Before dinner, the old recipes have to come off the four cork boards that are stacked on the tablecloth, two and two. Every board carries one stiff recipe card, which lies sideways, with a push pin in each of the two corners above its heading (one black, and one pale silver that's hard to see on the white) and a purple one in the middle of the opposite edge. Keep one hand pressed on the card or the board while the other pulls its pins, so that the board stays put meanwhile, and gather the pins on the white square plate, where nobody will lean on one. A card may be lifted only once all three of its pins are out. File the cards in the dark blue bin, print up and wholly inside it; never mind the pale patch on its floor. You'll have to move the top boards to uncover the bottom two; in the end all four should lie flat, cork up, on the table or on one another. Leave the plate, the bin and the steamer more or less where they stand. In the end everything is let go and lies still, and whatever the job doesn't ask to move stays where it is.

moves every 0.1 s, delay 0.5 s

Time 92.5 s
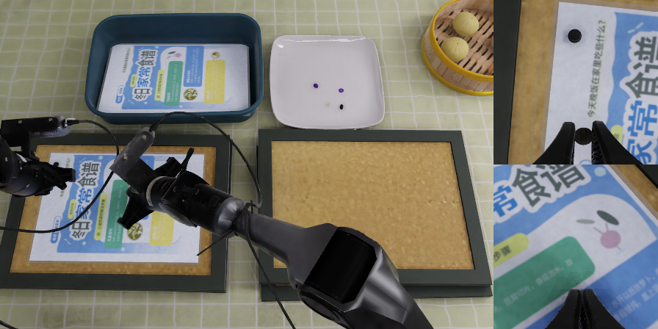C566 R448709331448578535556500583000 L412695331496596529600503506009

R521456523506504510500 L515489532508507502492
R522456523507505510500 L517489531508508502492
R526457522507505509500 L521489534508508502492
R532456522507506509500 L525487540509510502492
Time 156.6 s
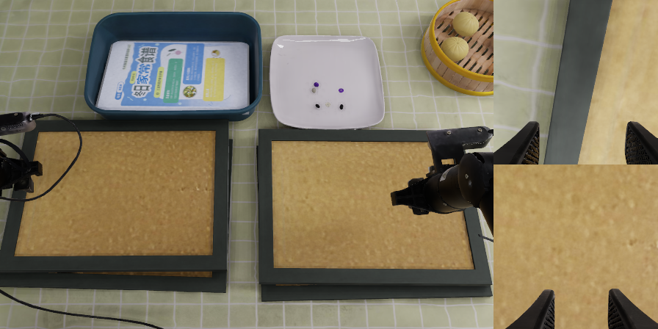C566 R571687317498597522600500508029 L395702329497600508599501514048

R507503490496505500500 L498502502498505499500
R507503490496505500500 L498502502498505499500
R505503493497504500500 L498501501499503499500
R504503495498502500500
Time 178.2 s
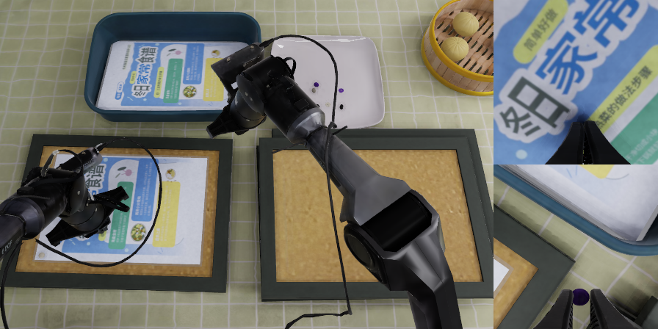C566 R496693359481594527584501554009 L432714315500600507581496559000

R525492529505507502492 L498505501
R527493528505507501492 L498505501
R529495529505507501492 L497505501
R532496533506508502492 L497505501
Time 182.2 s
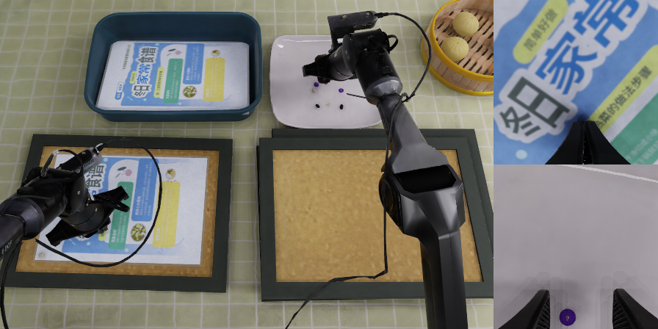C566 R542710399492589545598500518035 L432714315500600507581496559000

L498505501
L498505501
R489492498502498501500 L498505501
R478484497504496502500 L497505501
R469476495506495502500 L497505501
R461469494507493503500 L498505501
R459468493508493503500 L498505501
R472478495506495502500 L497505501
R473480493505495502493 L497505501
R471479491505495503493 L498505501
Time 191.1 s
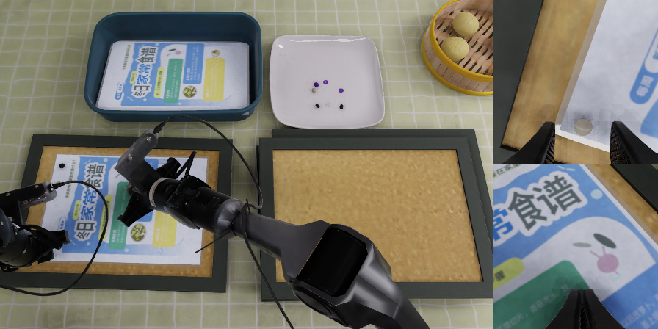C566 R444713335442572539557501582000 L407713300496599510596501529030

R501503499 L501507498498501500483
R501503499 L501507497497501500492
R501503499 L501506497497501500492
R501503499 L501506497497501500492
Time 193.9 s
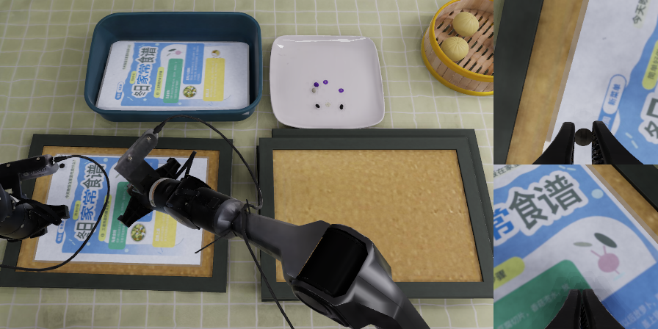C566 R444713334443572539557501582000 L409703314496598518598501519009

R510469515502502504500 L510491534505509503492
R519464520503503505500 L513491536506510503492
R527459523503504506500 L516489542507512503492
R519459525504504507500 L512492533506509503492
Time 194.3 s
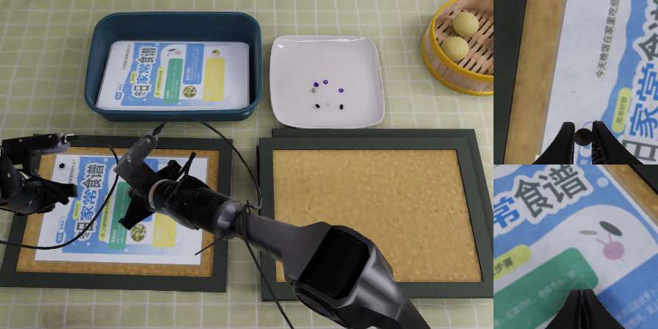C566 R446713332446576536557502582000 L412700325496597524599501511009

R520457525505504507500 L514492533506509503492
R524456525506504507500 L518492535506510503492
R531456524506504507500 L522490540507511503492
R522458523506504508500 L517492531505509502492
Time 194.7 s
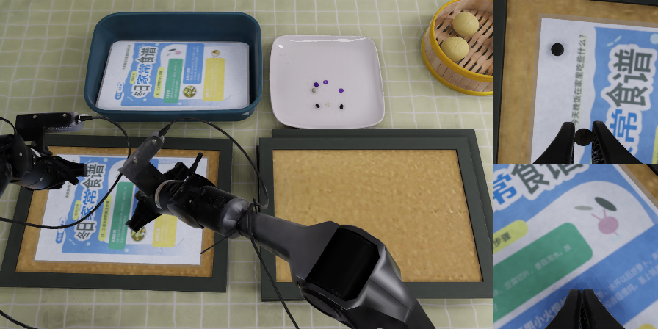C566 R452712331449579534558503581000 L416697335498595530600502502009

R523458523507505508500 L518492531505509502492
R526458523507505508500 L522492533506510502492
R532456522508505508500 L527490537507511502492
R522459522508504508500 L521492529506509502492
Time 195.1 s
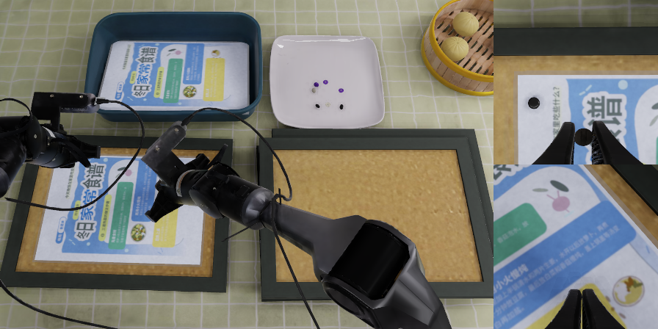C566 R462708334450579535560503580000 L422694345499593536600503493009

R524459521508505508500 L523493528506508502492
R527460520508506508500 L527493530506509502492
R534460519508507508500 L533491534507511502492
R525462520509506508500 L525493527506509502492
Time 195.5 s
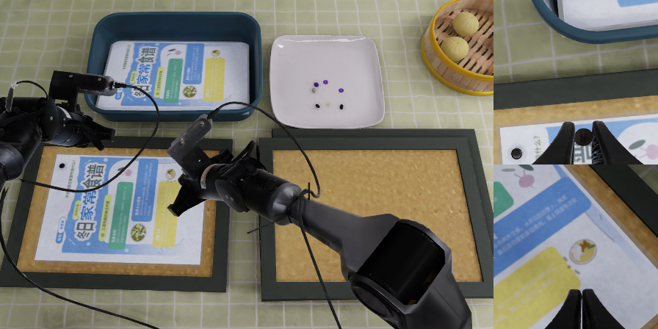C566 R472705335451580535563504578000 L429692355502591541599505484009

R526463519509506507500 L526493525506509502492
R529463516509506507500 L530494526507509502492
R536463515509506506500 L536493530508510502492
R527465517510506506500 L529493524506508501492
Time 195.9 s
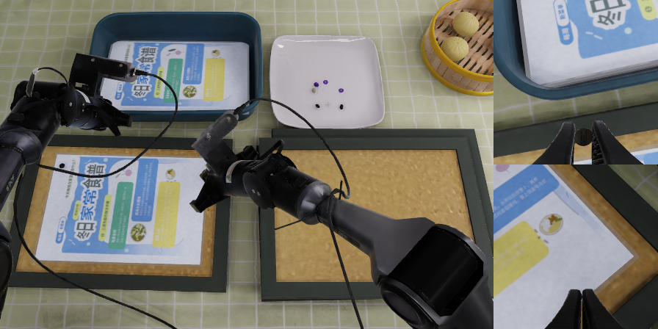C566 R483701335452580537566505575000 L437690363506589546597506476009

R527467515510506506500 L529494522506508501492
R531468513510507506500 L533494523506509501492
R537468510510507505500 L540494525507511501492
R528469514510507506500 L532495520506508501492
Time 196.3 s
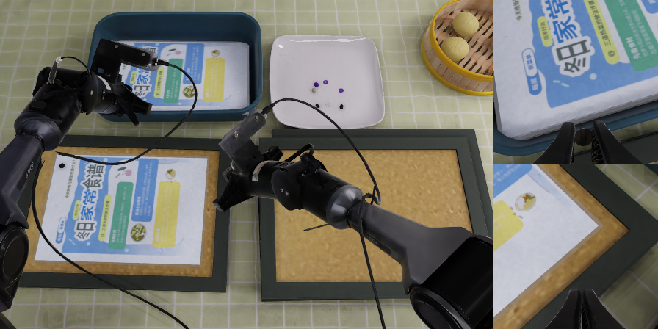C566 R493698334453579539569506572000 L446689370509586550594508468009

R523470514510506505500 L533496518506508501492
R521472513510506505500 L537496518507508501492
R523473512510506505500 L543496521508510501492
R517473514510506505500 L534496516506508501492
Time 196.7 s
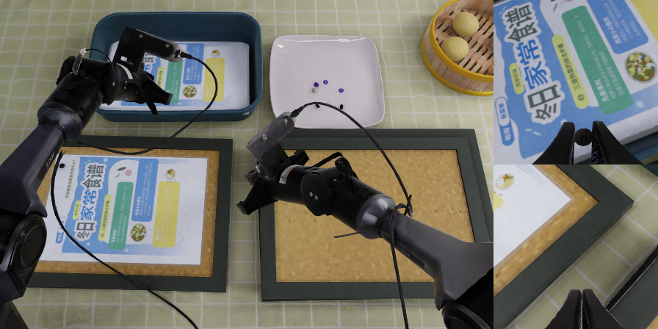C566 R504696332454579541572505569000 L455687377514583553591511460009

R510473516510505504500 L534497514506508501492
R504473518510504504500 L538497514506509501492
R503474519509503504500 L545498515507510500492
R502474519509503504500 L536498512506508500492
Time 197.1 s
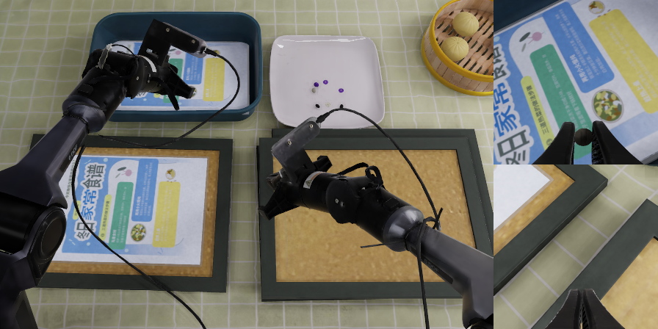C566 R511695329455578544574505567000 L467687381519580557587513453009

R502475519509503504500 L536499510506508500492
R501475518509503504500 L540499509506508500492
R500477516508503503500 L547500510507509500492
R499483512506502503500 L538499507506508500492
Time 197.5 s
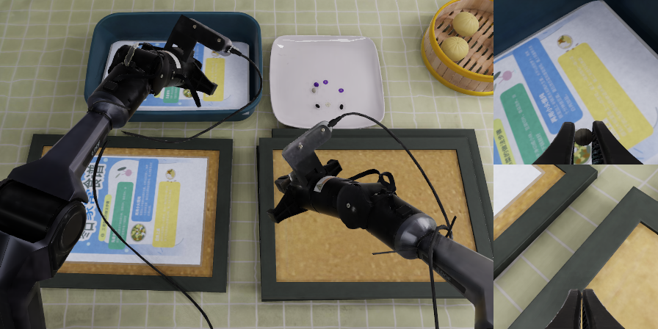C566 R513695329456578545575505566000 L478687385524578558583515446009

R499490507503501502500 L538501505506508500492
R500497503 L539502504506508500492
L546503505507509500492
L537502503505507500492
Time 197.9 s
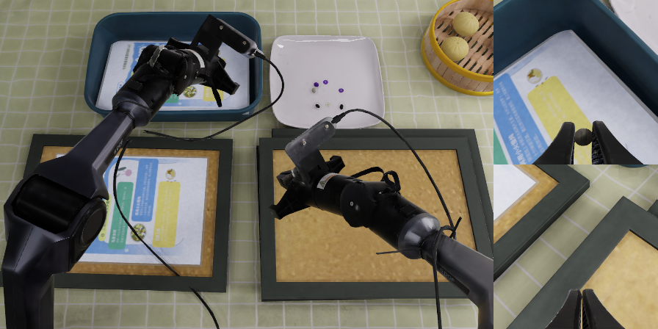C566 R514691332455575549576504565000 L489688387529575560579517441009

L538504501505507500492
L539506500505508500492
L545508499506509500492
L536506498505507500492
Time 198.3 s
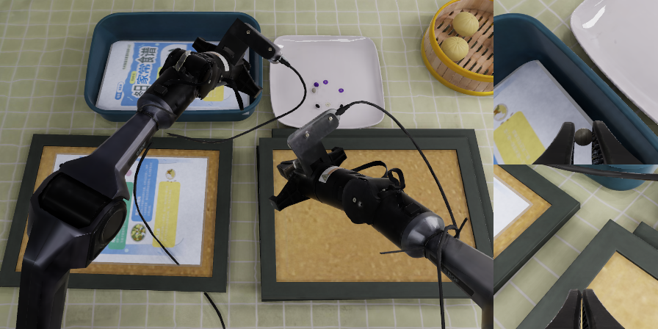C566 R514689333454573552577503564000 L500690388534572560574519435009

L536509496505507501492
L537511495505507500492
L539513495505508500492
L533511495504507500492
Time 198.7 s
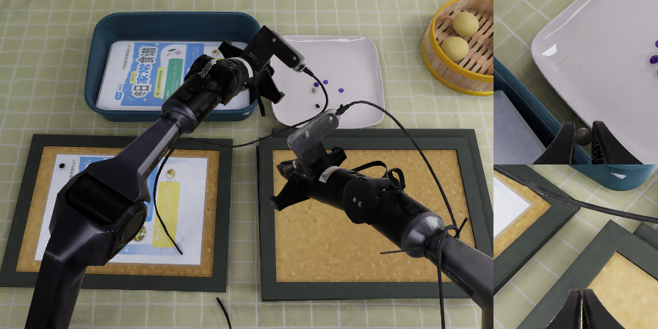C566 R514689333454572552577503564000 L512693387539570560569521430009

L526512496503505501492
L520512498502504500492
L517512498502503500492
L514512498502503501492
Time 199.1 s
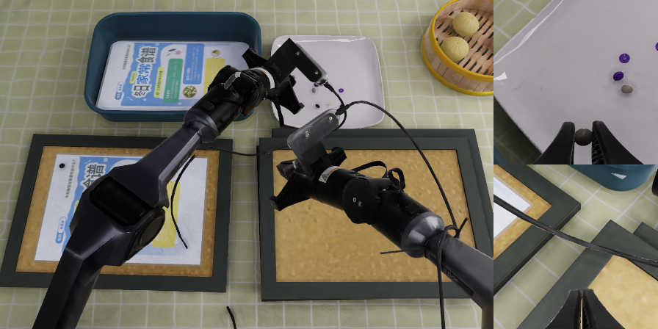C566 R514689333454572552577503564000 L522698385543569559563523426009

L513508498
L512505500
L510503501
L509503503
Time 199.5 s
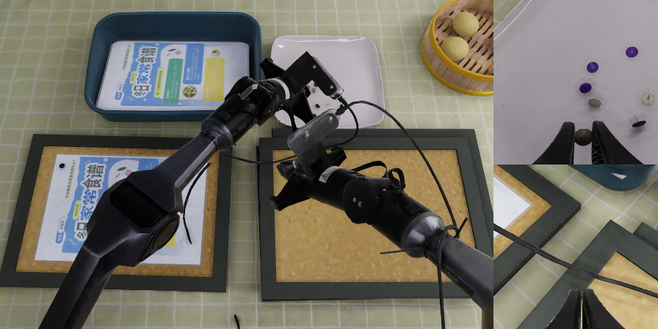C566 R514689333454572552577503564000 L528704384545569557560525424009

L508504503
L508504503
L507502501
L507500501
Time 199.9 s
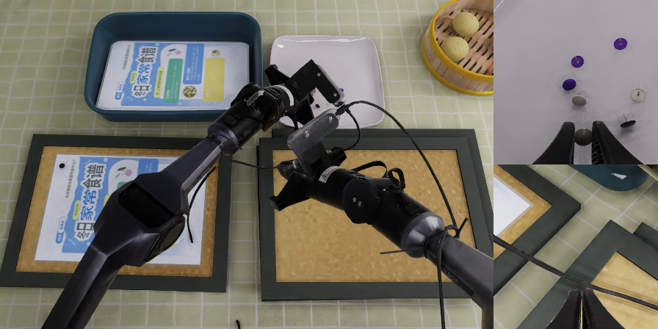C566 R514689333454572552577503564000 L530707383545569556559525423009

L506497500
L506496500502501499527
L506496500502501499527
L506496500502501500520
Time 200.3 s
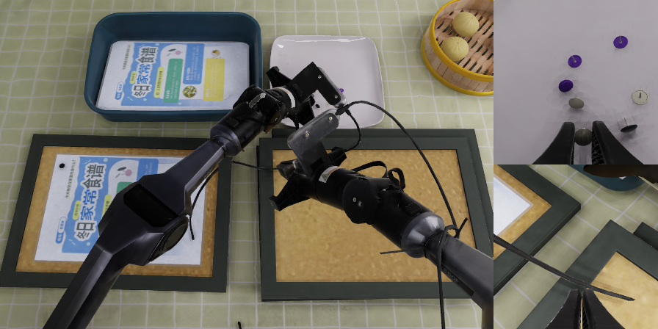C566 R514689333454572552577503564000 L531710384545569556559525423009

L505496500
L504497499
hold
hold
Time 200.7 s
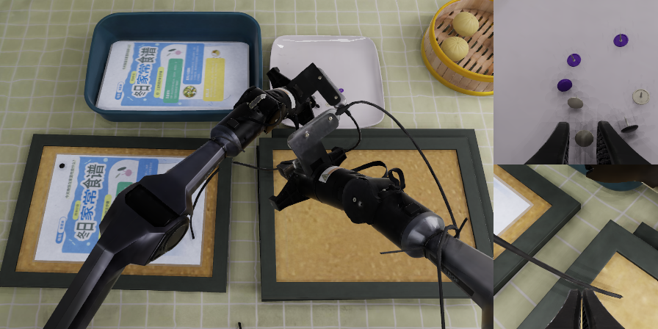C566 R514689333454572552577503564000 L531710384545569557559525423032

hold
hold
hold
hold
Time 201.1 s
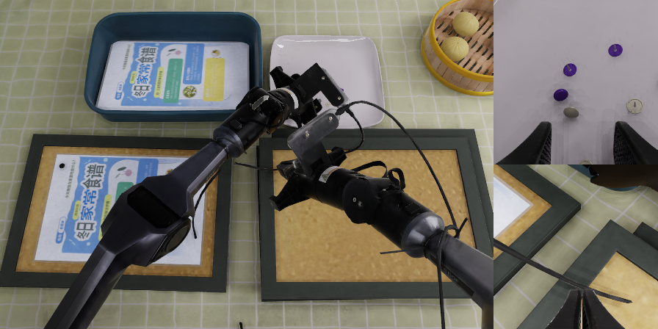C566 R514689333454572552577503564000 L532709384546568557558526423034

L494486502500499499500
L489473503501498498500
L490474503
L482470505501496498500
L473470507499495498500
L466469507499494499500
L472475506499495499500
L470477504498494499500
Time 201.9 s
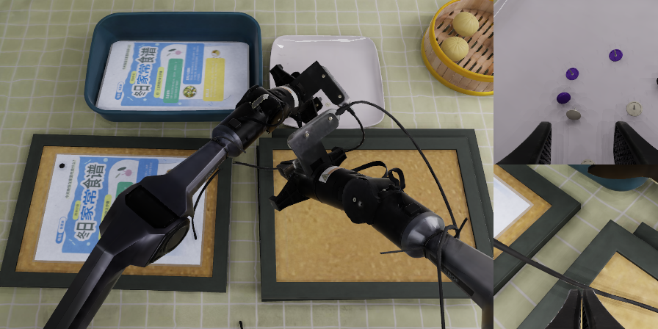C566 R514689333454572552577503564000 L532704384547566558558526423034

L466480503497493499500
L461479502496492500500
L468482502497494500500
L464484502496493500500
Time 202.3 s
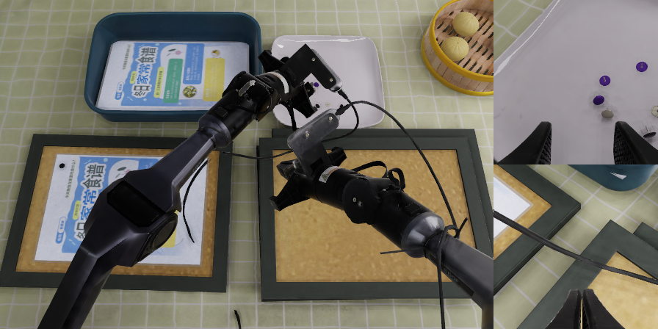C566 R514689333454572552577503564000 L524695387545565561563526427034

L460486500496493500500
L455487499495491500500
L464489500496493500500
L463490498496492499500
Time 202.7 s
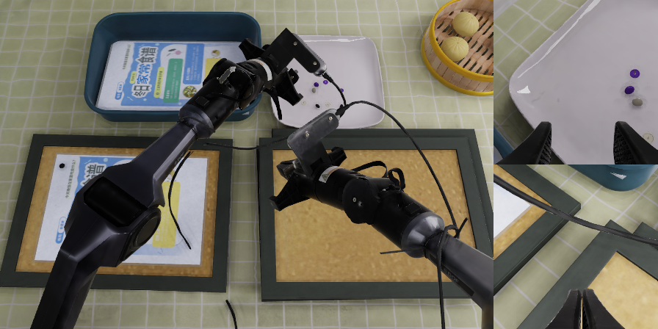C566 R514689333454572552577503564000 L515688388541566563568524430034

L459491496495492500500
L454492494494491500500
L463493496495493500500
R491499501500498500500 L462495494495492500500
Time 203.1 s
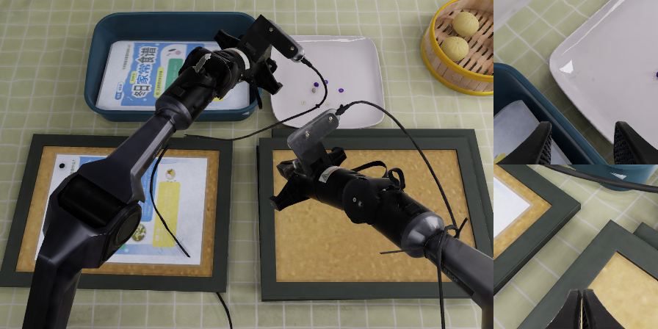C566 R514689333454572552577503564000 L504683389536568564573522435034

R481500502499497500500 L460497491494491499500
R474501503498495499500 L455498488493490499500
R478503500497496499500 L463498491494492500500
R473506498497494498500 L462499490494492500500
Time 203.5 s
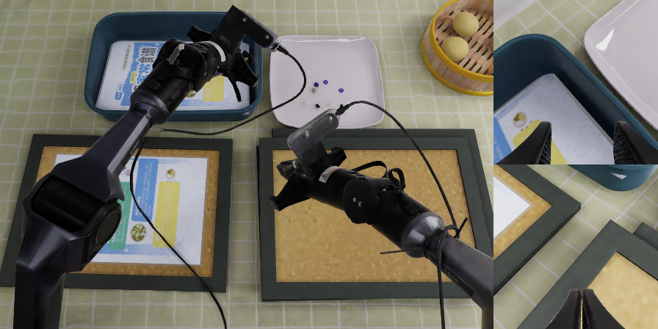C566 R514689333454572552577503564000 L492680389531571564578520441034

R465507498496493498500 L460501487493491500500
R457507498496492498500 L456503484492490499500
R467507497496494498500 L464502488494492499500
R467508496497494498500 L464503486494492499500
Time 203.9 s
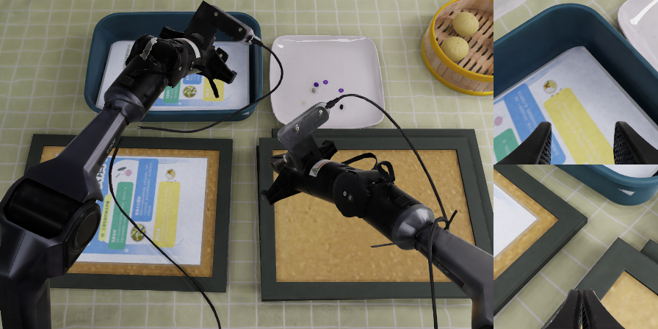C566 R508688336452572550575503566000 L480679387525574563583517447034

R464510495497494497500 L463505483493491499500
R457511494496493497500 L459507480491490499500
R467510494497494497500 L467505484493491498500
R468511492497495497500 L467507482493491498500
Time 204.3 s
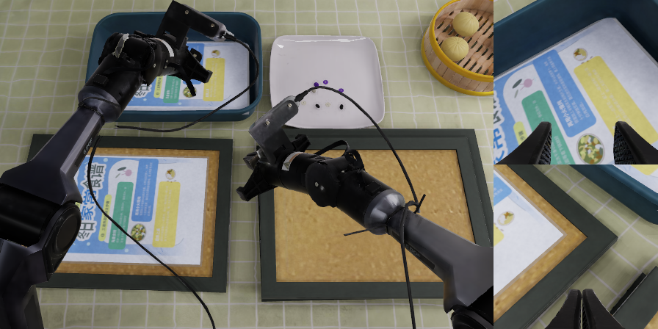C566 R496689337450574545570505571000 L468679385519578560587515454034

R466512491497494496500 L466509479492490498500
R459514490497494496500 L462511475491489498500
R469512491498495497500 L470508480492491498500
R470514489498496496500 L470510479492491498500
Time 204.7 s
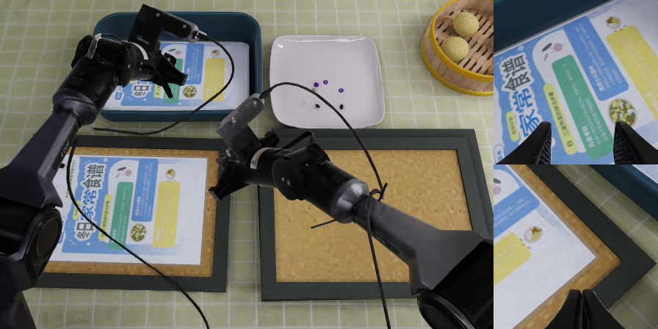C566 R484691337448576539566505575000 L456680381513581557591513461034

R468515488498496496500 L469511476491490498500
R461516485498495496500 L466514472490489497500
R470514487499496496500 L472511477492491498500
R471515485499497496500 L473513476491491498500
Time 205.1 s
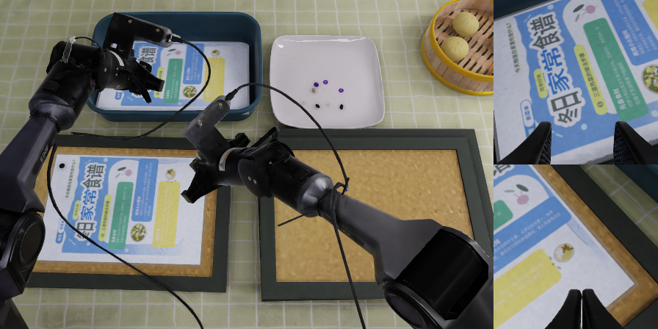C566 R473694336448578535561505579000 L446683376508585552595510470034

R470516485499497496500 L473515473491490497500
R465518482499497495500 L470518469489488497500
R473516484500497496500 L475514474491490497500
R477516485500498496500 L477515473491490497500
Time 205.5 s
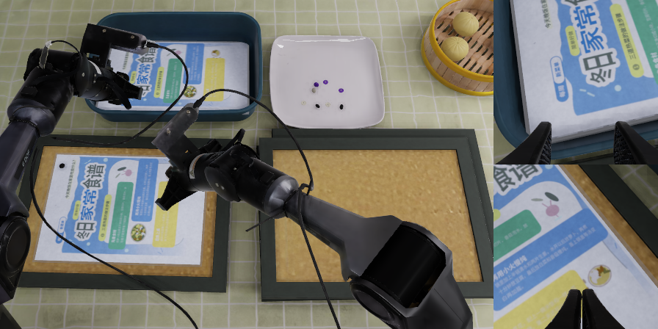C566 R462698333449580531557505582000 L435686370503589546597507479034

R478517486500498496500 L476517471490490497500
R476518485500498496500 L473521467488488497500
R483514487500498497500 L480516474490491497500
R491514491 L482518473490491497500
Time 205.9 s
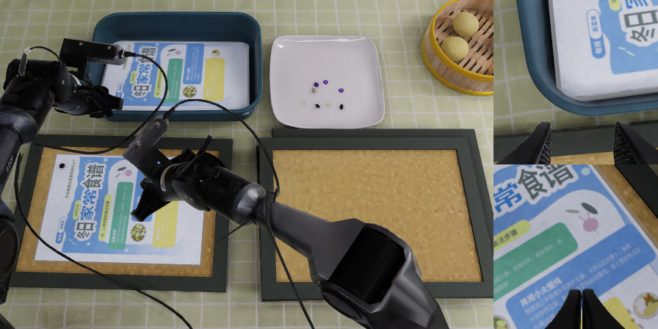C566 R451703329451582529554503584000 L427690364500592538599505488034

R496513496 L482521473489491496500
R498513498 L482524471488490496500
R497510499 L485521475490491496500
R497508499 L490522480490493497500
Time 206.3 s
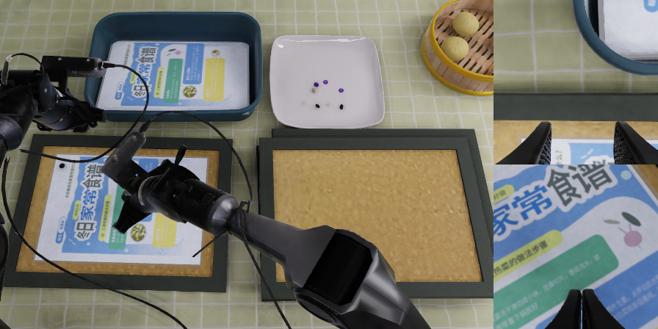C566 R444708326452583528552501585000 L418696356497596529600504498034

R498506498 L493522484491495497500
R499506498 L495522486491495497500
R500506497 L496520486492496497500
R501507497 L497517487493496497500
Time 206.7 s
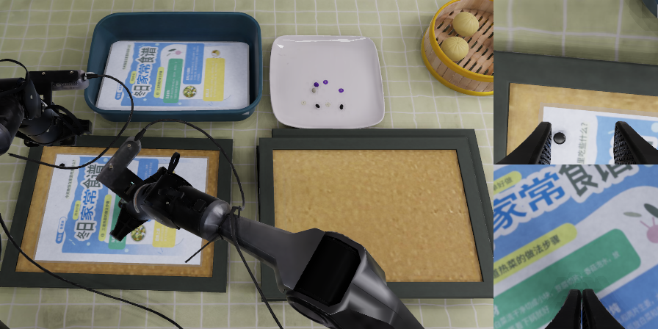C566 R444712325454584527552501585000 L412700350496598521600502507034

R501507496 L498515488493497497500
R501506497 L499512489494497497500
R501508496 L500509490495498498500
R503510496 L500506492497498498500
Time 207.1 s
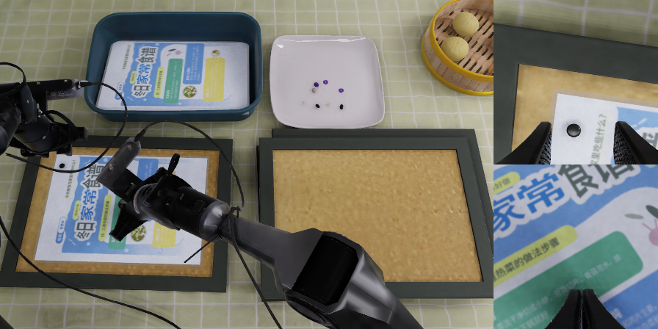C566 R444713325453584528552501585000 L410705348496599515599502511034

R504512495 L501505493497498498500
R504511495 L501505493497499498500
R504511495 L501505492497499498500
R504511495499500497500 L501504493497499498500
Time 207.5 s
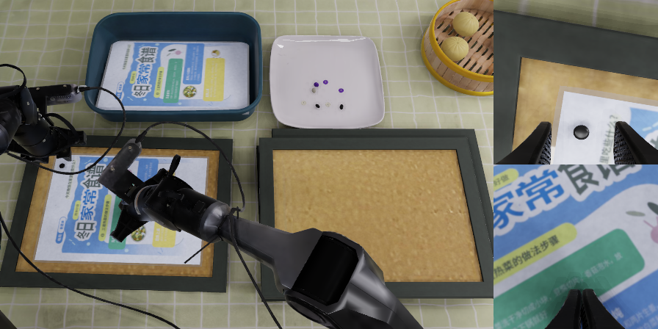C566 R443713325452583528552501585000 L409708347497599512599502512034

R504511495499500497500 L501503495
R504511495499500497500 L501502497
R504511495499500497500
R504510495
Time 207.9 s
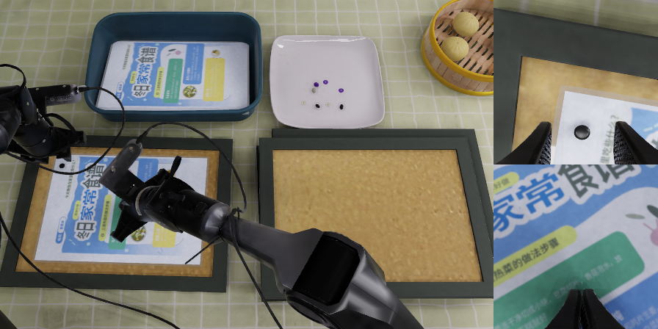C566 R443713325451582529552501585000 L409708347497599511599501513034

R504509495
R504509496
R504508496
R503508496
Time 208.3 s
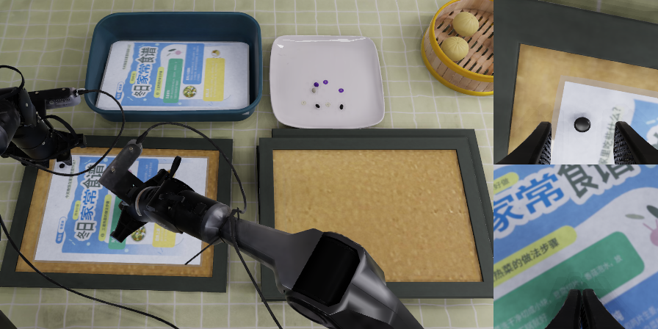C566 R443713325451582530553500585000 L409709345498600509599500514034

R503508496 L500503500
R503508496 L500506498
R503508496 L500509498
R503508496 L500510499
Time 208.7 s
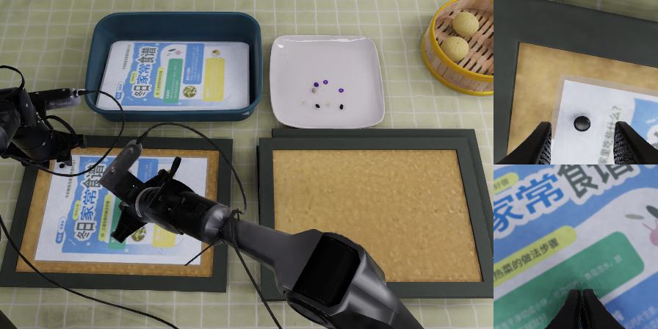C566 R443713325451582530553500585000 L409709345498600509599500514034

R503508496 L500507502
R503508496 L500507503
R503508496 L500507504
R503508496 L500506504
R503508496 L500506503
R503508496 L500507503
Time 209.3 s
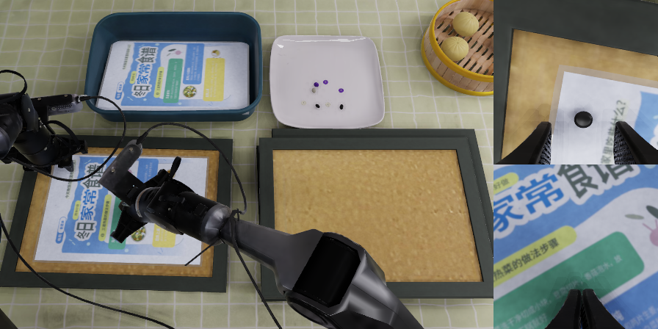C566 R443713325451582530553500585000 L409712343499600507599500514034

R503508496 L500507503501500500465
R503507497 L500507503501500500465
R502507497 L498507501501500501479
R502506497 L499507501500501501492
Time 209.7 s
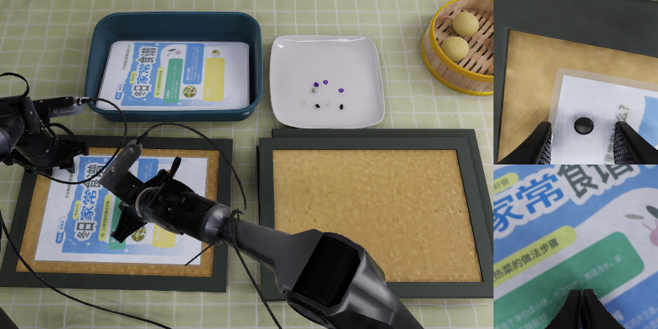C566 R443713325451582530553500585000 L409713344499600507599500514034

R502506497 L500506501500501501492
R502506497 L500506501500501501492
R502506497 L500506501
R502506497 L499507500
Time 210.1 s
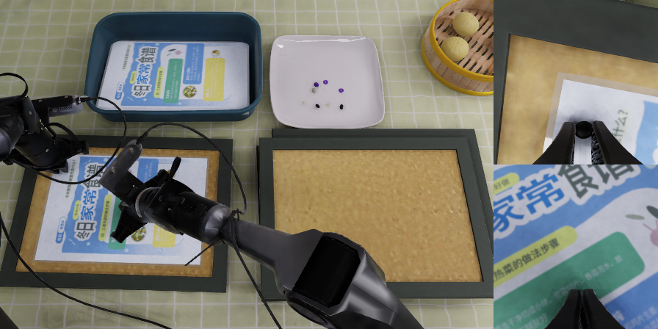C566 R443713325451582530553500585000 L409714344499600508599500515009

R502506497 L499507500
R502506497 L500507501
R502506497 L500506501
R502506497 L500506501
R502506497 L499507501
R502506497 L499507501
R502506497 L499500501
R502506497 L500493501
R502506497 L500486501
R502506497 L500480501
R502506497 L499477502
R502506497 L499476502
R502506497 L506475514506504501492
R502506497 L512473524510507502492
R502499498 L519470532514510503492
R501493498 L525467534515512503492
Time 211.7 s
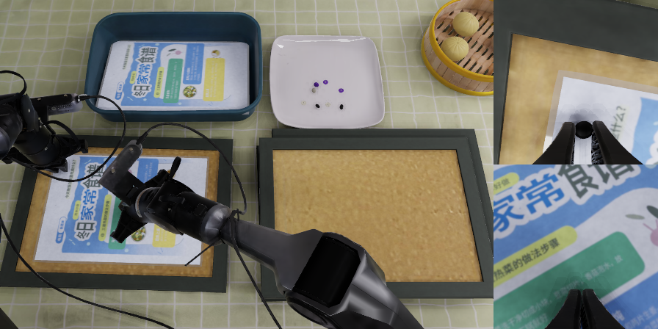C566 R443713325451582530553500585000 L409711344499600507599500515009

R501490499500500499500 L524468533516511503492
R503485498501500498514 L525468534516511503492
R504479499502499498506 L526467534517511503492
R504474500503499499500 L527467534516511503492
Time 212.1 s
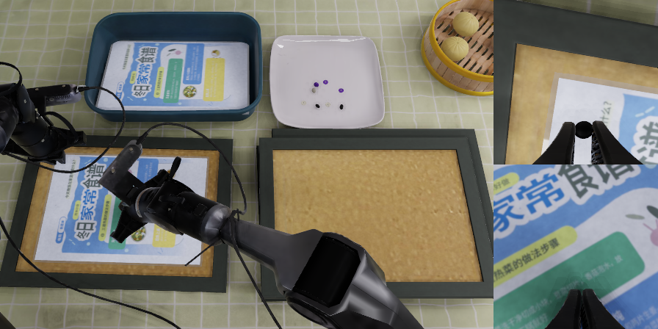C566 R443713325451582530553500585000 L412705348499599512599500510009

R509474498507497497500 L529466533516512503492
R515474498510495495506 L530466533516512503492
R517473498513494495506 L532467532516512503492
R517471498513493496508 L533468532516512502492
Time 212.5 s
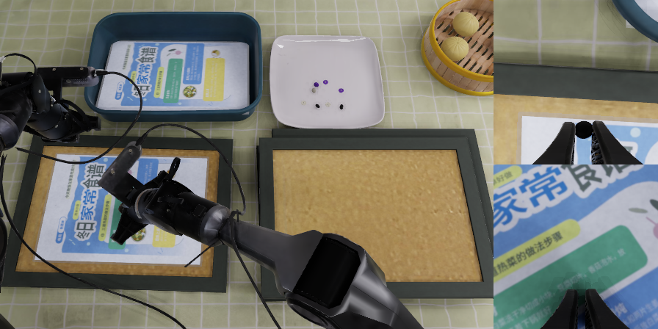C566 R445713324454584529552499585008 L420698356500597525600501499009

R516469499514493497506 L535469531516512502492
R515468499514493497500 L536470531516512502492
R506468502511495501500 L526479523512508502492
R505467503511495501506 L527481522511508502492
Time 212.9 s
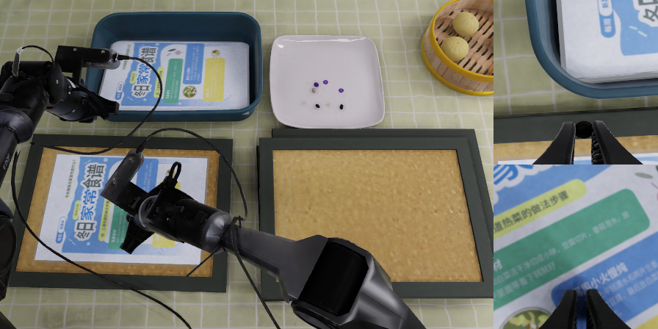C566 R451713320463588530547489588007 L430690364503593537599502487009

R507467502511494501506 L531481523511509502492
R511467500513492499500 L537479526512511502492
R505468502511494502500 L529482521511509501492
R505468502511494502506 L530484520511509501492
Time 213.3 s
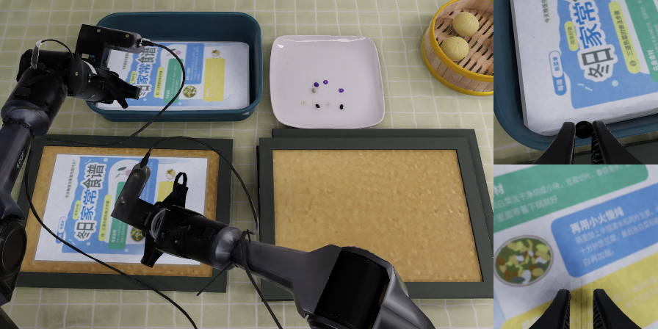C566 R459712316471589536537476590012 L440683372508587549597505476009

R507468501511493502506 L534485521511509501492
R510467499512492500500 L542484523512510501492
R503468501510494503500 L533485518510508501492
R503469501510493503506 L533487517509508501492
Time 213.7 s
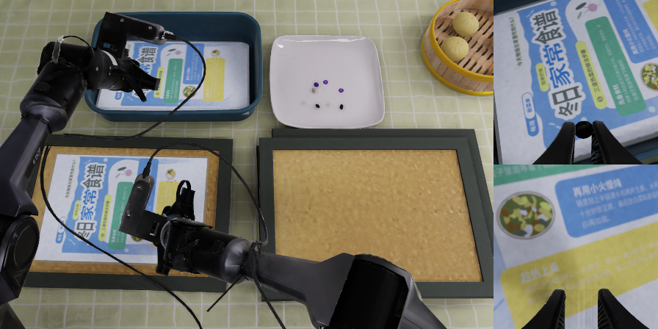C566 R465710314475587541527465590018 L450680377512583555594508468009

R506469500511492502506 L536489518510509501492
R509469499512491501500 L543490520511510501492
R502470501510493503500 L534490516509508501492
R502470500509492503506 L534492515509508501492
